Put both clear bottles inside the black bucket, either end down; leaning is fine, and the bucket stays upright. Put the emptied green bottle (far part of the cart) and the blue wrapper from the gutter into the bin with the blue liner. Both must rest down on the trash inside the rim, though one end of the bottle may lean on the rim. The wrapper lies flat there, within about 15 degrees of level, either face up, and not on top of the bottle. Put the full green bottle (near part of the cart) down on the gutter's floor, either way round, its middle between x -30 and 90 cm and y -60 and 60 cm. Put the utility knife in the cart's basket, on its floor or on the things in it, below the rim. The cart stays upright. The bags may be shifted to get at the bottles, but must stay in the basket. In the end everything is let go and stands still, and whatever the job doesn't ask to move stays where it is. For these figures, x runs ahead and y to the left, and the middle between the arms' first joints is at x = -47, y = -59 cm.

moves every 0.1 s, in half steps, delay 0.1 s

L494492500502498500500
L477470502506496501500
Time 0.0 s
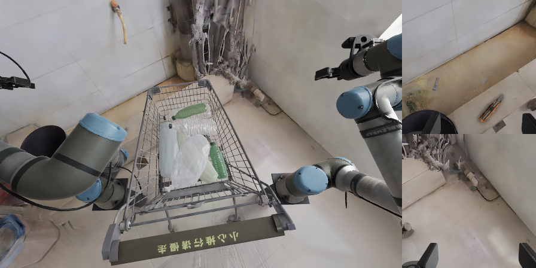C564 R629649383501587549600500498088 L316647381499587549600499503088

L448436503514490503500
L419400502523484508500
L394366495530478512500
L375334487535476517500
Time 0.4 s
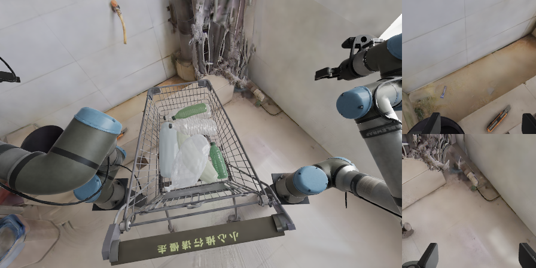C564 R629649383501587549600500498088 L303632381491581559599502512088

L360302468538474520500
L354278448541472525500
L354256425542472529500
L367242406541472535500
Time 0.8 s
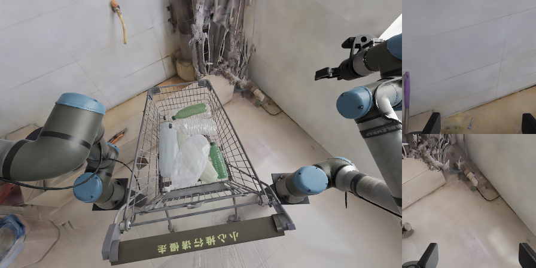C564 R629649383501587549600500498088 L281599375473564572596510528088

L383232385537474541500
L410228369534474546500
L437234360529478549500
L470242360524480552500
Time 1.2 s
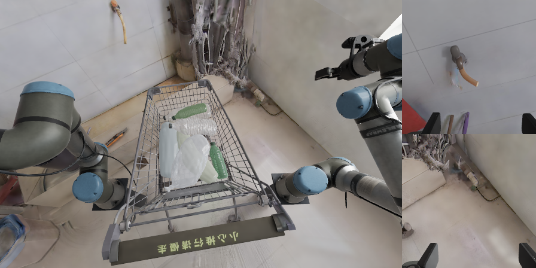C564 R629649383501587549600500498088 L261551354447536577585525546088

L499260368516484552500
L524282382507486551500
L544308400500488549500
L560336420494490546500
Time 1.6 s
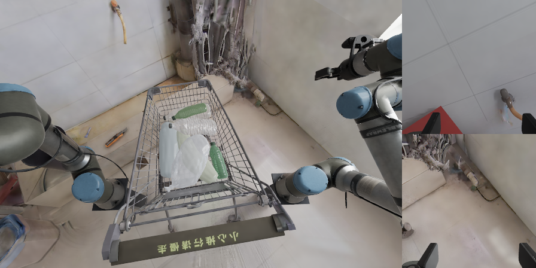C564 R629649383501587549600500498088 L261508331432509573568546557088

L569368441490492541500
L570396462485492535500
L565426480482494528500
L558448492481496524500
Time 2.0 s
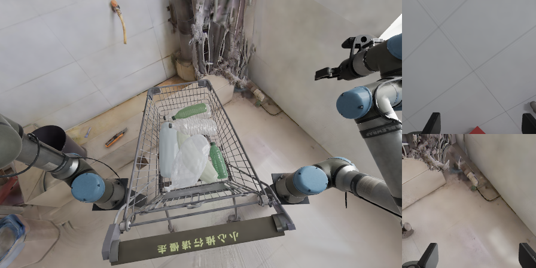C564 R629649383501587549600500498088 L273485321428496569551565557088

L549468500481498518500
L540482506482496514500
L529494507485496511500
L521500507488498507500
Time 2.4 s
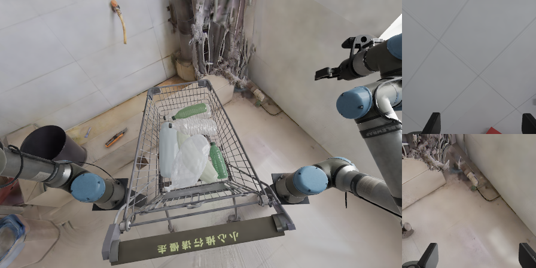C564 R629649383501587549600500498088 L282479321426496568541577549088

L514500510491500504500
L505500503
L500500500
hold
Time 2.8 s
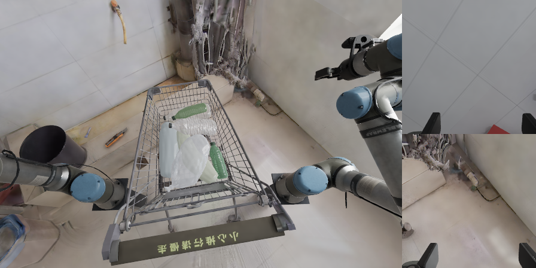C564 R629649383501587549600500498088 L284479322426497568539580546088

hold
hold
hold
L510502517496502501500
L531516564484504504500
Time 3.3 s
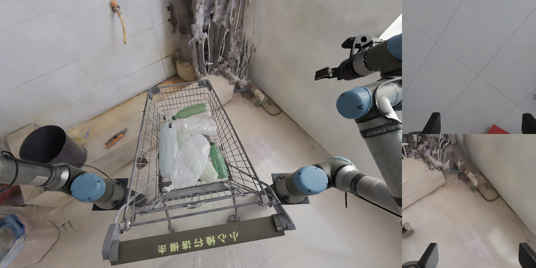C564 R629649383501587549600500498088 L284479322427498568540580546088

L559544633466506504500
L573594696446508501500
L564660731430506490500
L534626657451504491500
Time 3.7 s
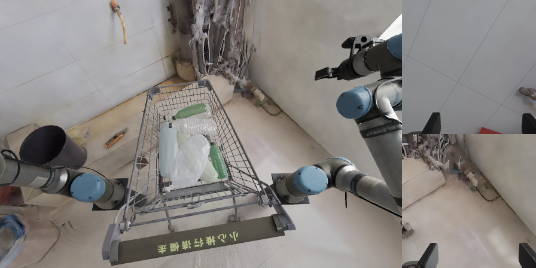C564 R629649383501587549600500498088 L294490347429513569540588524088

L512674648445500480500
L494736637436494467500
L491714615442492469500
L479734575444486461500
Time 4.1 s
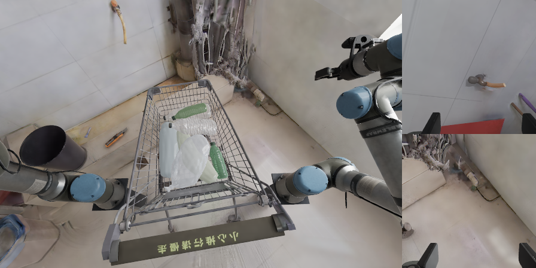C564 R629649383501587549600500498088 L296532378435553554556582487088

L470760536440480452500
L472734528447480457500
L477708492455476457500
L485692469459472458500
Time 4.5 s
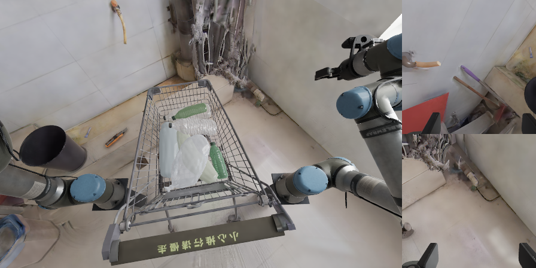C564 R629649383501587549600500498088 L292567382446579529575561473088

L483720452451466450500
L495634462469476467500
L499558481486490484500
L499516496
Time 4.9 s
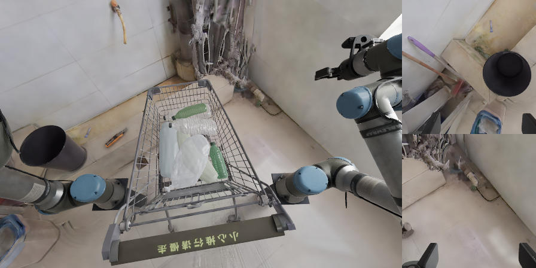C564 R629649383501587549600500498088 L290596376464593502590536476088

hold
hold
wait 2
L496508509
L486532538
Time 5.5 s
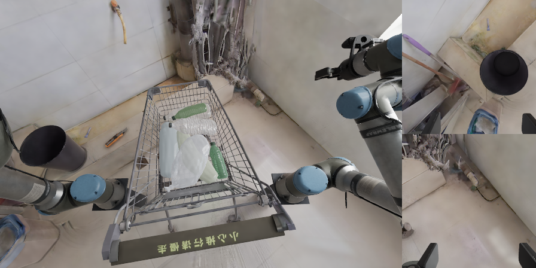C564 R629649383501587549600500498088 L290597376465594501591534475088

L471568579497498495500
L456610621496498493500
L441650648495498488500
L429692663495498488500
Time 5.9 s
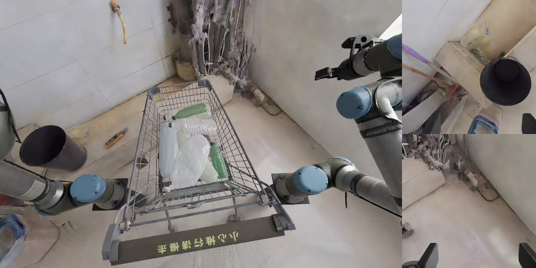C564 R629649383501587549600500498088 L283614395468595499592531476088

L418734665493498486500
L446664606494498490500
L442686597494498490500
L436726595495498488500
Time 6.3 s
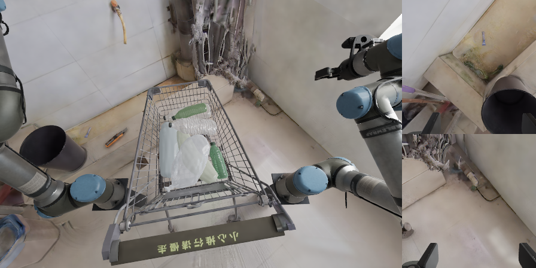C564 R629649383501587549600500498088 L272644416475597496594524476088

L442704582495498488500
L447718563495498488500
L445748552497498487500
L452726541497498489500
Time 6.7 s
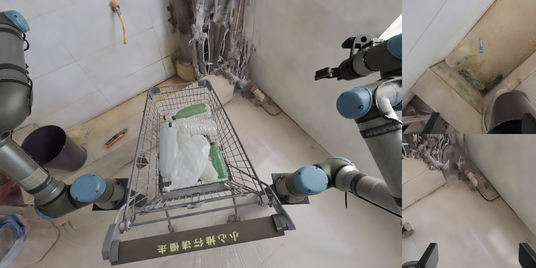C564 R629649383501587549600500498088 L260691432483598492596515477088

L460720521497498489500
L464740505497498489500
L468714502497498489500
L478696488497498489500
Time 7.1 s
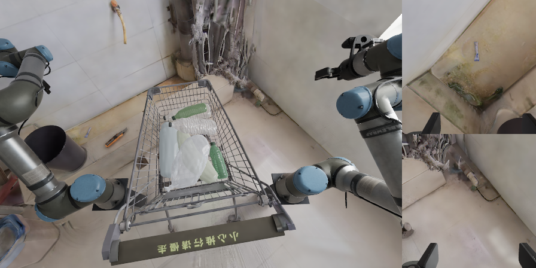C564 R629649383501587549600500498088 L254727434489599491597508478088

L484698475499498489500
L484752459497498487500
L495706455499498489500
L499652463498498491500
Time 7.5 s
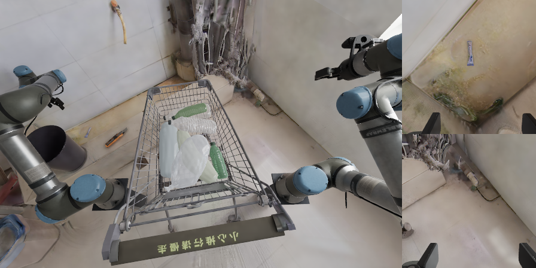C564 R629649383501587549600500498088 L251764430496599489598502479088

L501594473
L502540486
L501510496
hold
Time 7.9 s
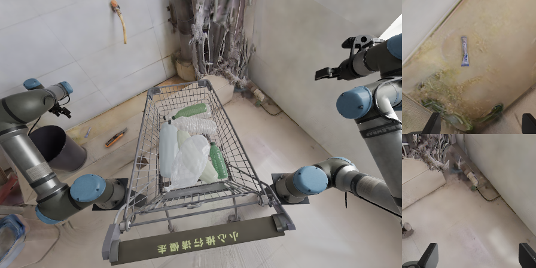C564 R629649383501587549600500498088 L251781425499599489598498480088

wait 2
L494528509502498500500
L481598526511496499500
L465690541521494497500
L461760540530494495500
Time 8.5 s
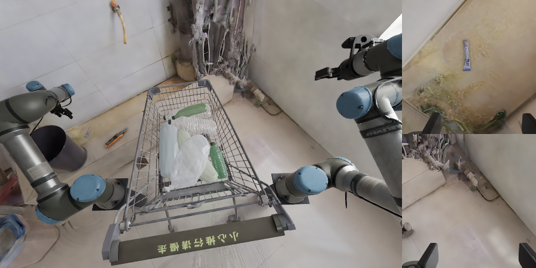C564 R629649383501587549600500498088 L248795429500600495598499481088

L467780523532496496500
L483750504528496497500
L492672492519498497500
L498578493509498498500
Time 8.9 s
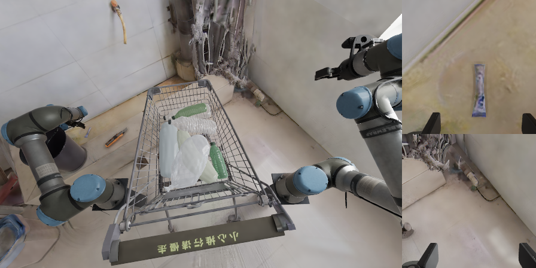C564 R629649383501587549600500498088 L244840432502599512599500484088

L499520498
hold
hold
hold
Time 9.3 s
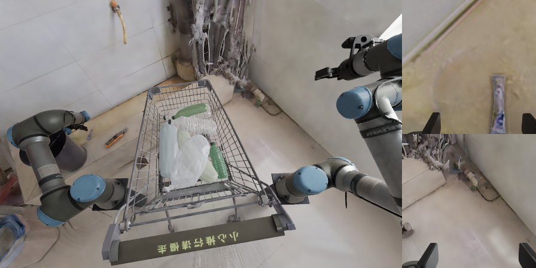C564 R629649383501587549600500498088 L244842431502599513599500484088

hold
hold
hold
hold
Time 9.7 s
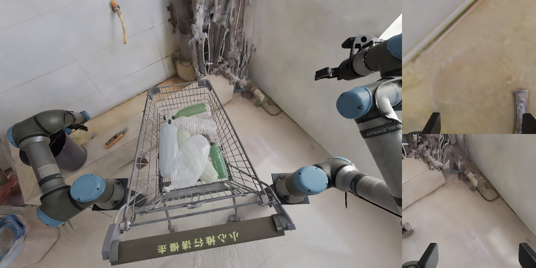C564 R629649383501587549600500498088 L244842431502599513599500484088

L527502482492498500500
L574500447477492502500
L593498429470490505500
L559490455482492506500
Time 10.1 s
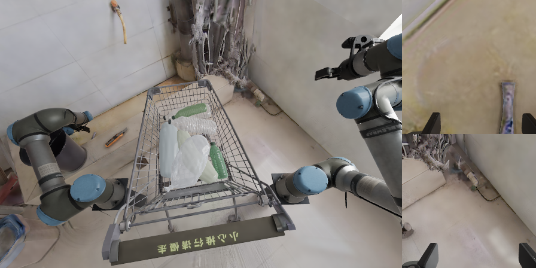C564 R629649383501587549600500498088 L251843426502600505599499487088

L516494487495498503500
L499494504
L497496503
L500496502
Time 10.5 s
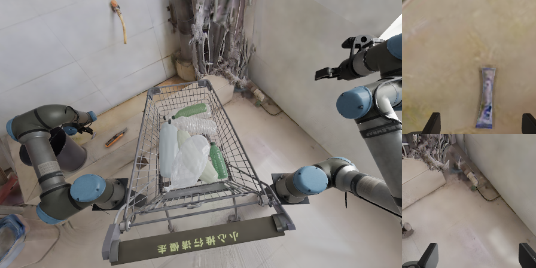C564 R629649383501587549600500498088 L256843422500600500599500489088

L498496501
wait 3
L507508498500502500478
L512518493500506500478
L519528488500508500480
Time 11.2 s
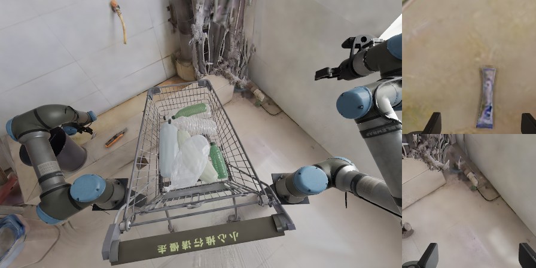C564 R629649383501587549600500498088 L256842422500600500599500488078

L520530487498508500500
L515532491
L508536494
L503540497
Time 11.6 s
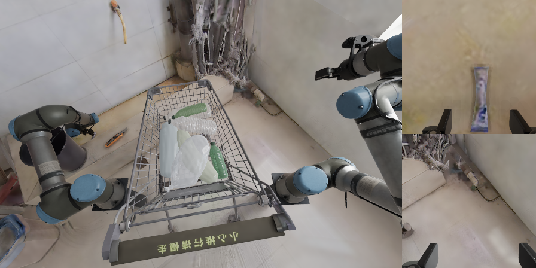C564 R629649383501587549600500498088 L259848421500600500599500484066

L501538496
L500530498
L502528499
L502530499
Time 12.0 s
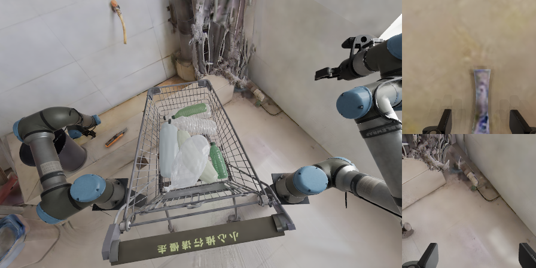C564 R629649383501587549600500498088 L259852421500600500599500484066

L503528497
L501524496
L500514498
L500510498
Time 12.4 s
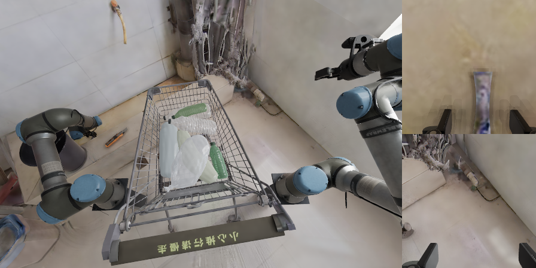C564 R629649383501587549600500498088 L259856421500600500599500484066

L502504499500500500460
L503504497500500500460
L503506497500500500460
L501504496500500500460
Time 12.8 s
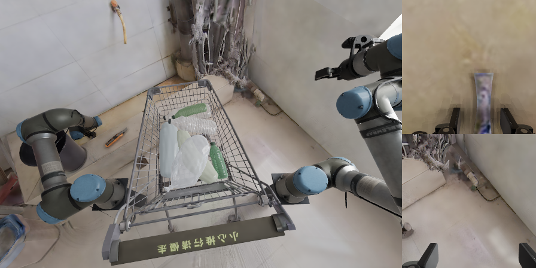C564 R629649383501587549600500498088 L259856421500600500599500484039

L501504496500500500469
L500502498500500500477
L500502498500500498477
L500502498500500498477
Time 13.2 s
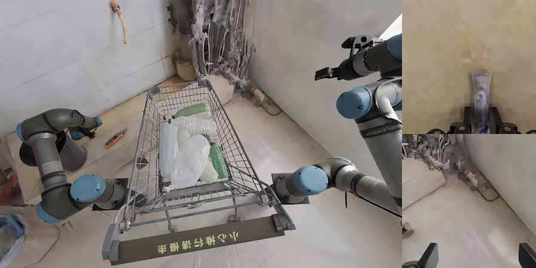C564 R629649383501587549600500498088 L259857421500600500599500484023

hold
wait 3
L500490498
L500478498
L502476499
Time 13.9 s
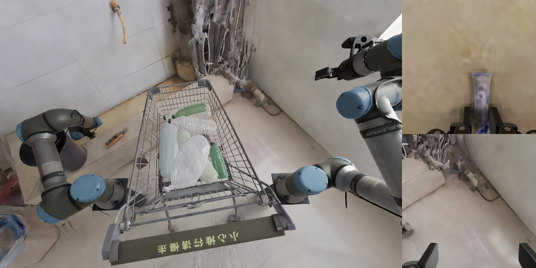C564 R629649383501587549600500498088 L259856420501600500599499484023

L499470506
L499468504
L499460504
L499460504
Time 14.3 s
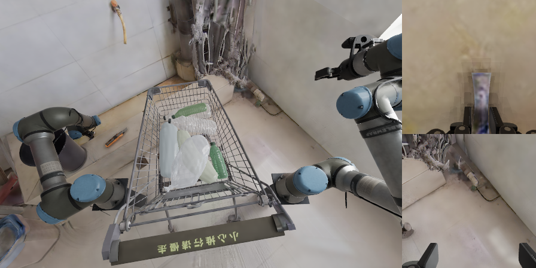C564 R629649383501587549600500498088 L259852420501600500599500484023

L497460503
L497470505
L499482504
L499494504
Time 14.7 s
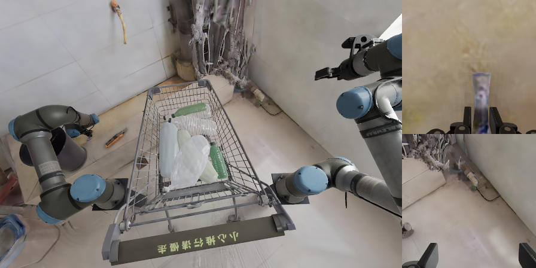C564 R629649383501587549600500498088 L259846420500600500599500484023

L499494504
L497494505
L497494505
L499496504
hold
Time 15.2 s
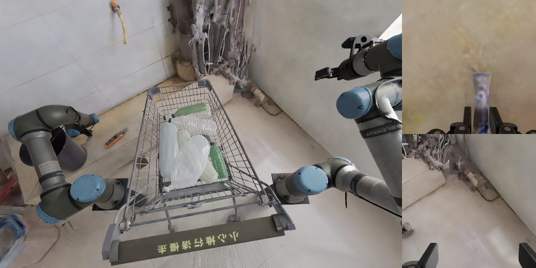C564 R629649383501587549600500498088 L259846420500600500599500484023

hold
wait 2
L492484500498496501490
L470438496495486503490
L439372486490472508490
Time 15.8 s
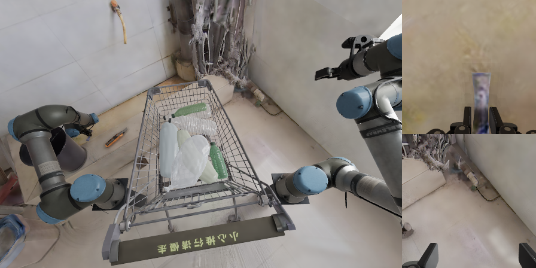C564 R629649383501587549600500498088 L259844420500600500599500486023

L414306472487458511490
L401254450482446514490
L402220423481440516490
L439312441487460511490
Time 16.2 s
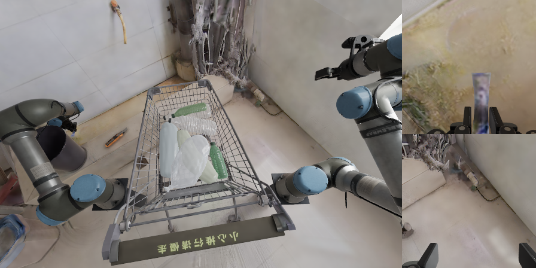C564 R629649383501587549600500498088 L242802413494599488598508517023

L449308425488460514490
L457292404486456515490
L460310415490462514490
L473330412490466514490
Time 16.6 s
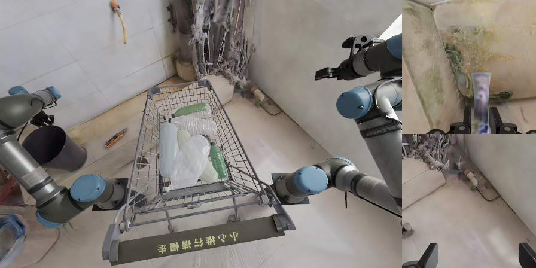C564 R629649383501587549600500498088 L234770400490597480591517538023

L483344405491468512490
L484312386488462515490
L493382424493476511490
L498450467497490505490
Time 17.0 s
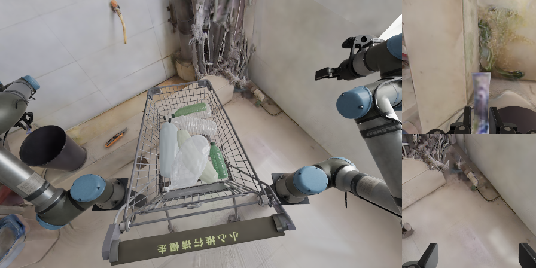C564 R629649383501587549600500498088 L231738382487595471579528555023

L501490490
hold
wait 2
L491500487500494500490
L468494457504480501490
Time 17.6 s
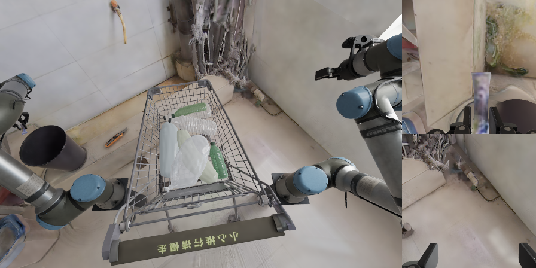C564 R629649383501587549600500498088 L231737381486595471578529556023

L434488411510458502490
L405480364513436505490
L386472318516416508490
L378466275518400511490
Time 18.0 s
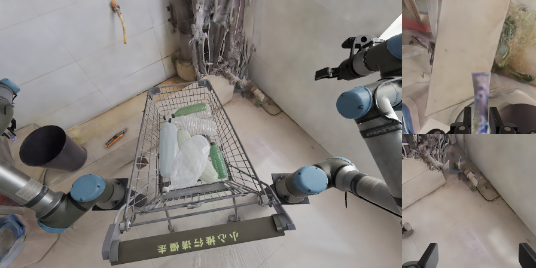C564 R629649383501587549600500498088 L219734364492596473558526577023

L380462236520390511490
L393456210520384511490
L436470306513424507490
L453472298513422507490
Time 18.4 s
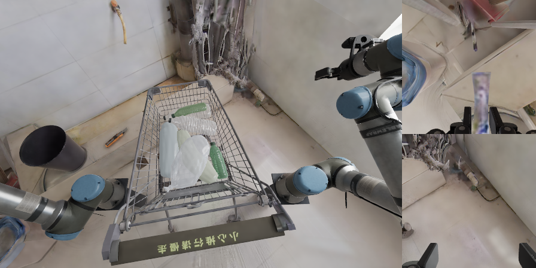C564 R629649383501587549600500498088 L198727318501598482496518598023

L464466270513414507490
L468470294511422507490
L487470302511428507490
L499470295511424507490
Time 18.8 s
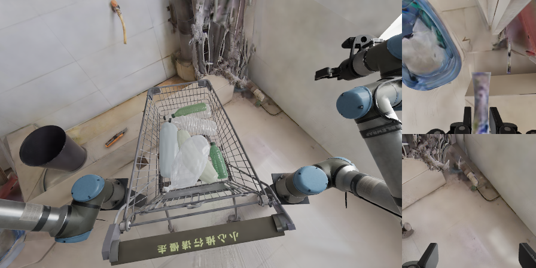C564 R629649383501587549600500498088 L193722282503599490451510587023

L508458229514404508490
L520460276511418507490
L525474331507440504490
L519484395503462503490
